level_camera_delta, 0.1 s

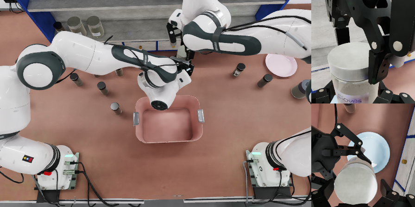R 139 807 565, 1 100 1, -21 -1 98, 86. L 138 858 566, 37 34 87, 92 0 -39, 71. Camera 1045, -1 94 35, 100 1 0

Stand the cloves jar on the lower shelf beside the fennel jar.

R497502500500499500501 L500502501499499500460
